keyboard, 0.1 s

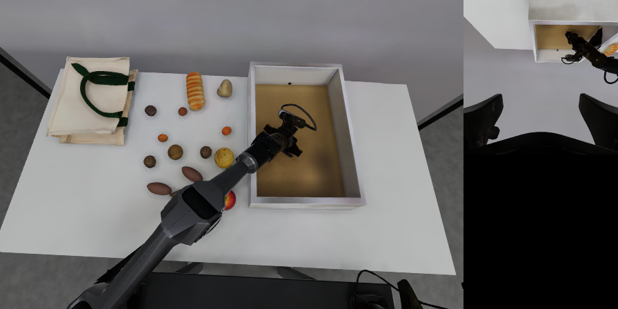R 338 430 -75, 2 43 90, -100 1 1, 99. L 197 739 339, 45 76 46, -73 1 69, 23. Camera 758, 0 94 35, 100 0 0

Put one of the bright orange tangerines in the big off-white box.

L> f1 z19
